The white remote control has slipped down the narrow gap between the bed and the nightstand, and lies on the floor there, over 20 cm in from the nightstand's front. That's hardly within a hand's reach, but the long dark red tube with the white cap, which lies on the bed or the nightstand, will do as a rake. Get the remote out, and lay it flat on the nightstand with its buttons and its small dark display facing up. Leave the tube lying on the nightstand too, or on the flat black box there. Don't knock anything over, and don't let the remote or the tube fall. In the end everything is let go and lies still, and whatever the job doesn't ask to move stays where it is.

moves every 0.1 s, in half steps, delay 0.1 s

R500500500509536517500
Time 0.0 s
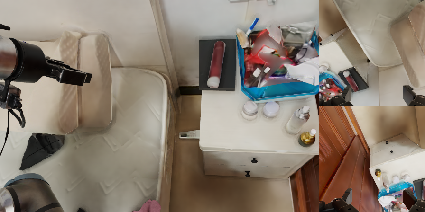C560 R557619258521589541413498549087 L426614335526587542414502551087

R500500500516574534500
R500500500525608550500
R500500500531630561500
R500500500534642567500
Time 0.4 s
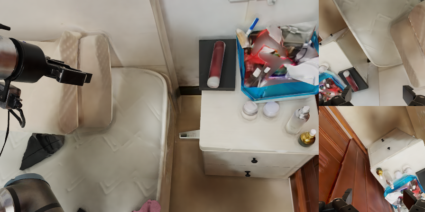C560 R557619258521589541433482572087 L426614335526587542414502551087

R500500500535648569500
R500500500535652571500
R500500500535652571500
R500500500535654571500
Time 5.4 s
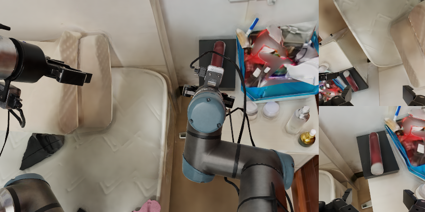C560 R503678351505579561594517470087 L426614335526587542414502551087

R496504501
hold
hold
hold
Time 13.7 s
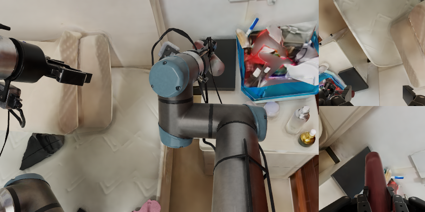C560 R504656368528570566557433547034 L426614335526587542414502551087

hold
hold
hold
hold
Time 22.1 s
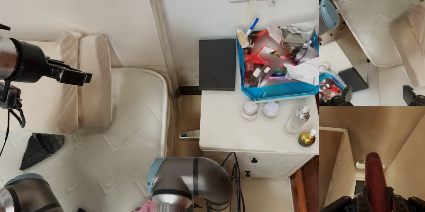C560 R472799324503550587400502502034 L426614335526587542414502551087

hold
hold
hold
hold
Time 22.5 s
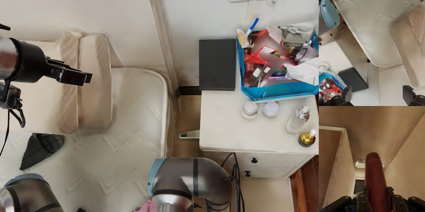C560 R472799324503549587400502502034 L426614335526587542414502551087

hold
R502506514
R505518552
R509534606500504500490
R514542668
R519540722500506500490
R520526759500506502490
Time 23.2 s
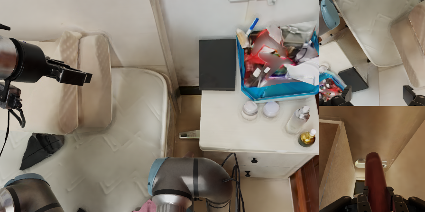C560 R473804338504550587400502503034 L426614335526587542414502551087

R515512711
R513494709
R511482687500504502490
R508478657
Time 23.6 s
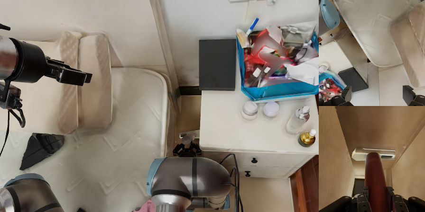C560 R475806364505550587400502505034 L426614335526587542414502551087

R506480613
R502484571
R501488538
R500490520
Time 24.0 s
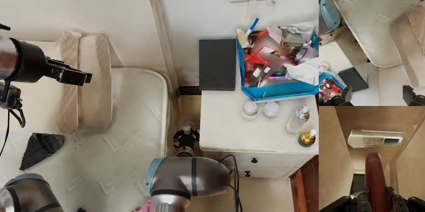C560 R476805377506550587400501506034 L426614335526587542414502551087

R498492511
R498494502
hold
R499500494
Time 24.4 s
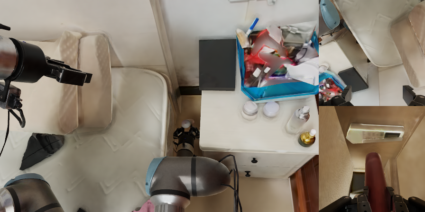C560 R476804379506549587400501506034 L426614335526587542414502551087

R501502492
R501504494
R501502496
R500502498
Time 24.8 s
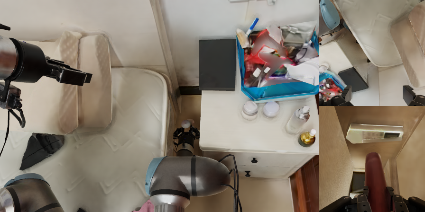C560 R476803379506549587400501506034 L426614335526587542414502551087

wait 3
R502514500498502500490
R504526499496502501490
R506538499494504501490
R508546497494504503490
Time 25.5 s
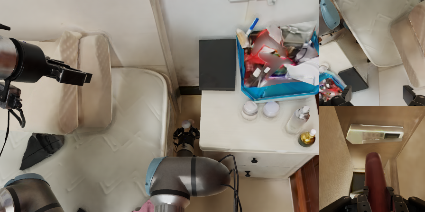C560 R476805379506550586400501507034 L426614335526587542414502551087

R509550496494504503490
R508544497494504503490
R506532487492504501490
R504520475492502501490
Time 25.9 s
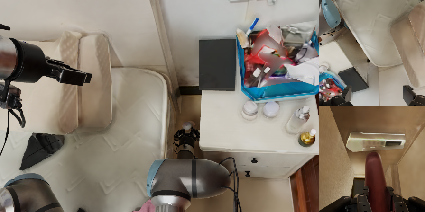C560 R477809378507552585400500508034 L426614335526587542414502551087

R502510463490502502490
R498504456490502502490
R498496454490502502490
R498494454490502502490
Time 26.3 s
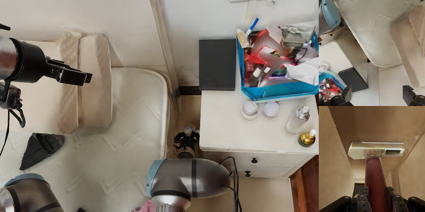C560 R477812373507556583400500509034 L426614335526587542414502551087

R497492460492500501490
R497492460494500501490
R497492460494500501490
R497494458
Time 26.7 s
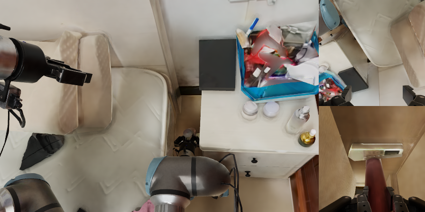C560 R476811368507558581400500509034 L426614335526587542414502551087

R497494458496502501490
R497494458
R497494460496502501490
R496494468
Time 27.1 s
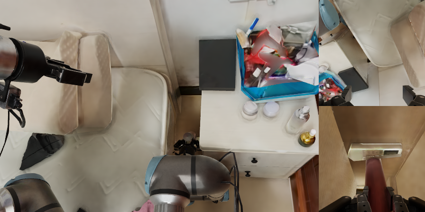C560 R476811363507560580400500509034 L426614335526587542414502551087

R497494470
R497494474
R498496476
R498496476
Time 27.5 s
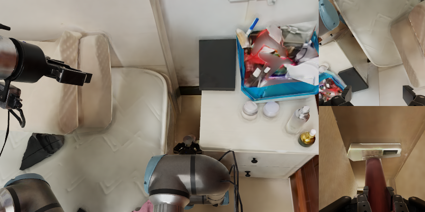C560 R476811359508561579400500510034 L426614335526587542414502551087

R498496478
R496496480
R497496482
R497496484
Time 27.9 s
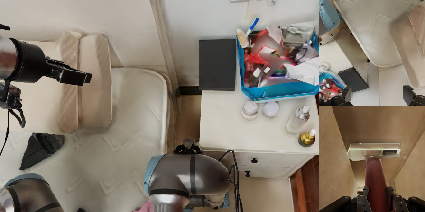C560 R476811356508561579400500510034 L426614335526587542414502551087

R498496486
R498496488
R498496488
R498496490
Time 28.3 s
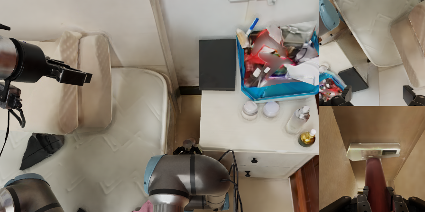C560 R475811354508561579400500510034 L426614335526587542414502551087

R499496492
R499498492
R499498492
R499498492
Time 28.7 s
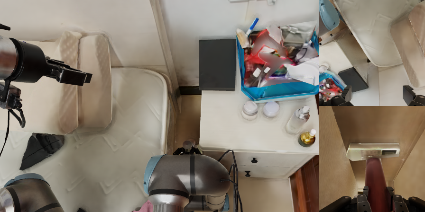C560 R475811353508561579400500510034 L426614335526587542414502551087

R499498492
R499498492
R499498492
R499498492
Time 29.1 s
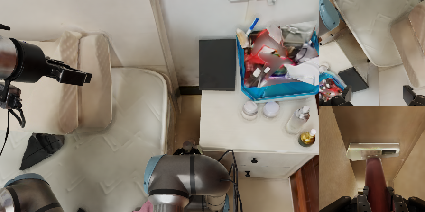C560 R475811352508561579400500510034 L426614335526587542414502551087

R499498492498500500490
R499498492
R499498494
hold
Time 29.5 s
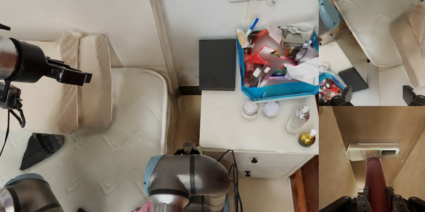C560 R475811351508561579400500510034 L426614335526587542414502551087

hold
hold
hold
hold
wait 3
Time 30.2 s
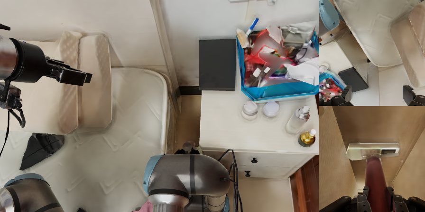C560 R475810351507561579400500510034 L426614335526587542414502551087

hold
R509506506500508500490
R519510513502514498490
R523512514502516498490
R518512499500514498490
R511512480500510500490
R504508465498506500490
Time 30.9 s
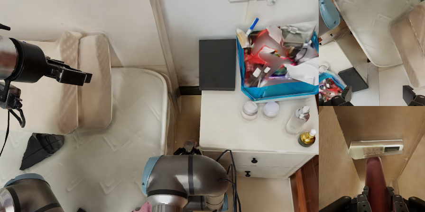C560 R477811353513561578401500516034 L426614335526587542414502551087

R500506455
R497506450
R496506446
R496504446
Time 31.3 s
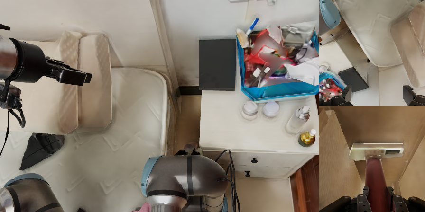C560 R477811349513561578401500517034 L426614335526587542414502551087

R496506446
R496504446
R496504446498498500490
R496504444
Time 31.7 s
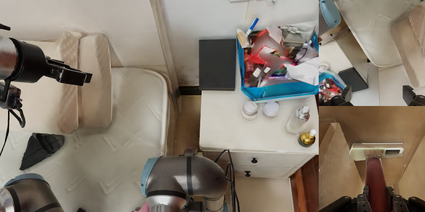C560 R477811343514561578401500517034 L426614335526587542414502551087

R496504444
R496506446498496500490
R499506449
R499506460
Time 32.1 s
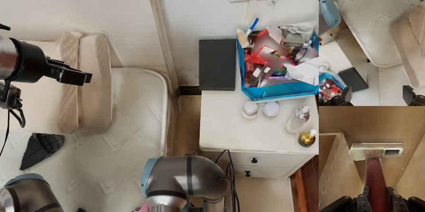C560 R476811336512562578401500516034 L426614335526587542414502551087

R500504464498496498490
R500504465
R500504465498494498490
R500504465
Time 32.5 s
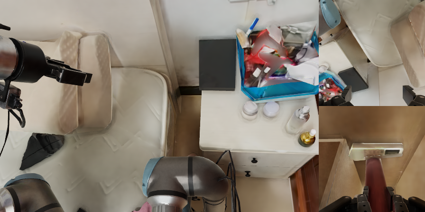C560 R476811333511562578401500515034 L426614335526587542414502551087

R500504467
R501504469498494500490
R501504473
R502506475
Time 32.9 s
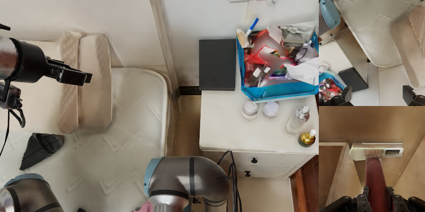C560 R475811329510562578401500512034 L426614335526587542414502551087

R502506477
R502506479498496500490
R500504480
R501504482
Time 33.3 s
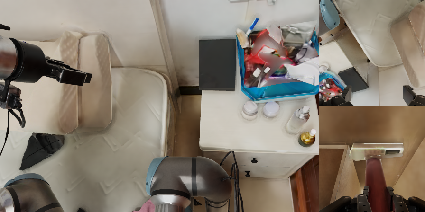C560 R475811327508562578401500511034 L426614335526587542414502551087

R501504482
R501504484
R501504486
R501504486500498500490
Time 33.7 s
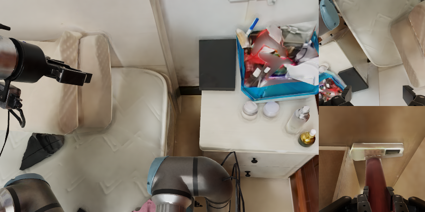C560 R475811326508563578400500510034 L426614335526587542414502551087

R501504486
R501506486
R501506486
R501506486498498498490
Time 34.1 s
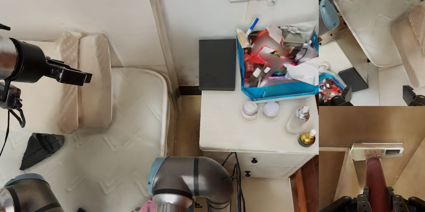C560 R475811324507562578400500509034 L426614335526587542414502551087

R501504486
R500504488
R500504488500498500490
R500504490
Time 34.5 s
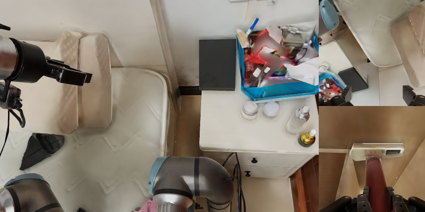C560 R475811323507563578400500509034 L426614335526587542414502551087

R501504492
R503504491
R503504493
R501504494
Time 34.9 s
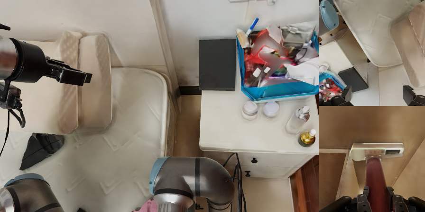C560 R475811323506562578400500508034 L426614335526587542414502551087

R501502496
hold
hold
hold
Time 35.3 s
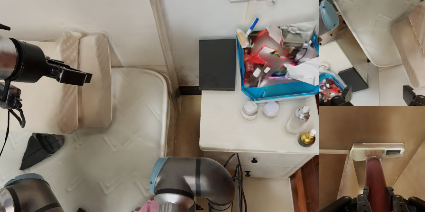C560 R475811322506562578400500508034 L426614335526587542414502551087

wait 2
R505502507498504498490
R513502514498508498490
R513502502498506498490
R510502490
R506502475
R504500463498498500490
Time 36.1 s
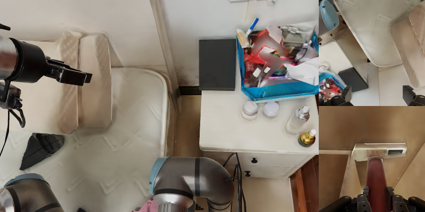C560 R476811322508563577401501510034 L426614335526587542414502551087

R500498455
R498496454498496500490
R496494454498494500490
R498496464
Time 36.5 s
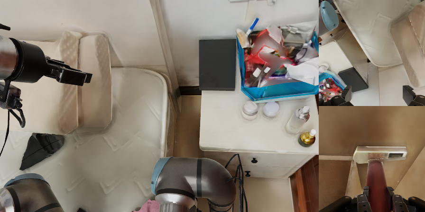C560 R477812316507564576400501509034 L426614335526587542414502551087

R498496464
R498496464
R495496460
R495494458498500500490
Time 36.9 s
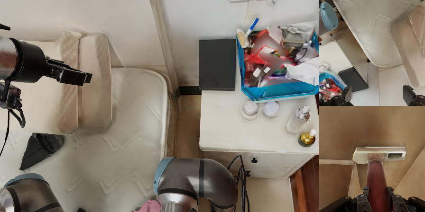C560 R476812311506565576400501508034 L426614335526587542414502551087

R494494456
R494494456
R495494458
R496496468
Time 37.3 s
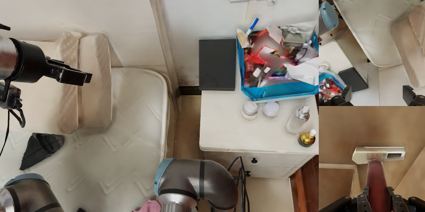C560 R476811306506566575400501508034 L426614335526587542414502551087

R497496470
R495496474500500500490
R495496474
R496496476
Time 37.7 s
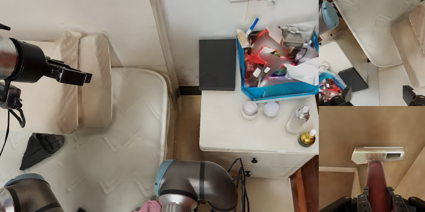C560 R476811302506566575400501508034 L426614335526587542414502551087

R496496476498500500490
R496496478
R496496480
R497496482
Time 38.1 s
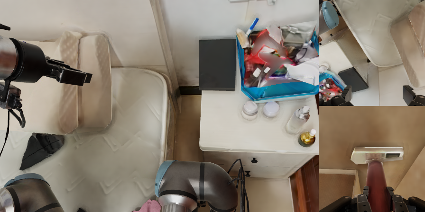C560 R475811299506567574400501508034 L426614335526587542414502551087

R498496486
R498496486
R498496488
R498496490
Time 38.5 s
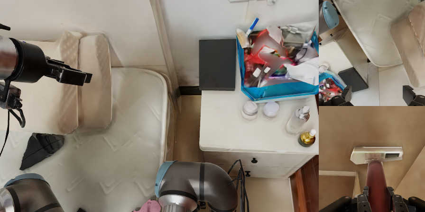C560 R475811297506567574400501508034 L426614335526587542414502551087

R499496492
R499496492
R499496494
R499496494
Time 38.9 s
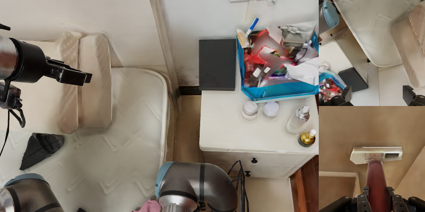C560 R475811295506567574400501508034 L426614335526587542414502551087

R499496494
R497496494
R497496494
R497496494500500502490
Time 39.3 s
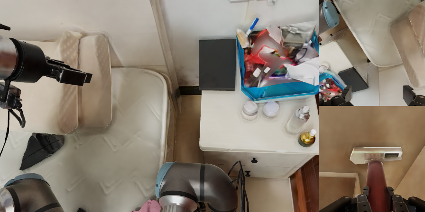C560 R475811294506567574400501508034 L426614335526587542414502551087

R497496494
R497498494
R499498494
R499498496
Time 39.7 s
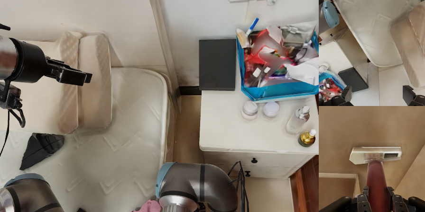C560 R474811293506568574400500508034 L426614335526587542414502551087

hold
hold
R500496502
R498496502
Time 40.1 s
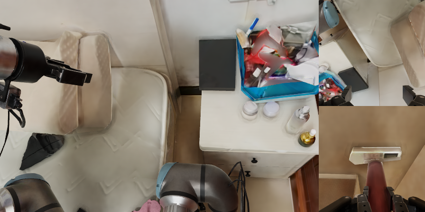C560 R474811293506567574400500508034 L426614335526587542414502551087

R499496504
R498496502
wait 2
R500452510
R501404518
R507360519498500498490
R513330514
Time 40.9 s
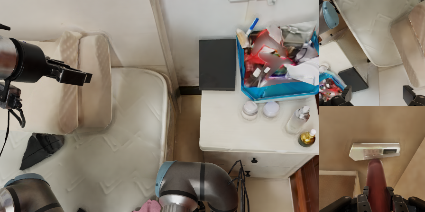C560 R474804294506567574400500508034 L426614335526587542414502551087

R516314509496502499490
R515356505
R517352503
R517348503494504501490
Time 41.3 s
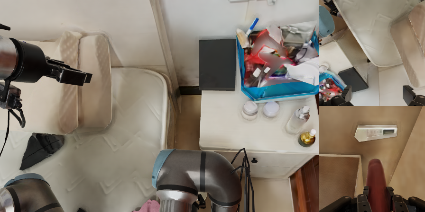C560 R476786295506568573400500508034 L426614335526587542414502551087

R519332505494504501490
R519318503492506503490
R514358501494506503490
R512354500493508505490
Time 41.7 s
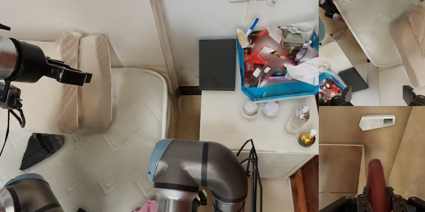C560 R478767296507570571400500510034 L426614335526587542414502551087

R510350500491510506490
R512334500489512508490
R512322500489514508490
R510316500489516508490
